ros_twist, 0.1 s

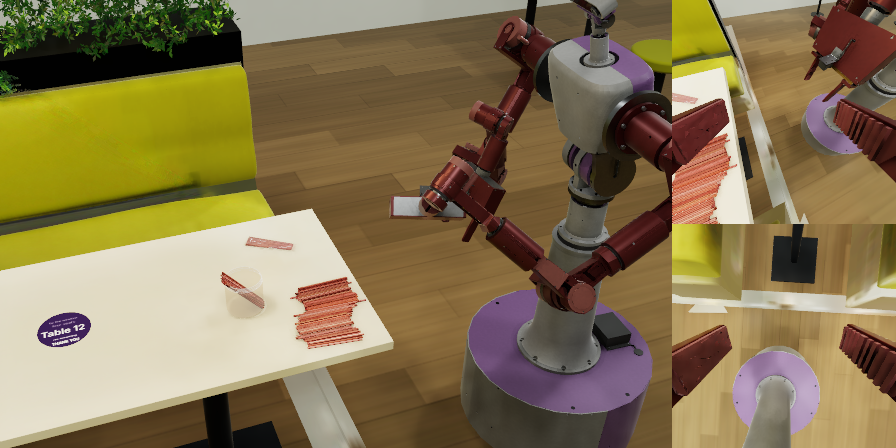R 386 -11 77, 39 6 -92, 14 -99 0, 92. L 547 123 238, -25 -75 -62, -95 32 0, 92. Base. Camera 1178 1535 1255, -24 -79 -56, -96 28 0

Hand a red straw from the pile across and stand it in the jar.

right_twist: {linear: {x: 0.000, y: 0.000, z: 0.000}, angular: {x: 0.00, y: 0.00, z: 0.00}}
right_gripper: {position: 0.092}
left_twist: {linear: {x: 0.000, y: 0.000, z: 0.000}, angular: {x: 0.00, y: 0.00, z: 0.00}}
left_gripper: {position: 0.092}
cmd_vel: {linear: {x: 0.046, y: 0.009}, angular: {z: -0.01}}
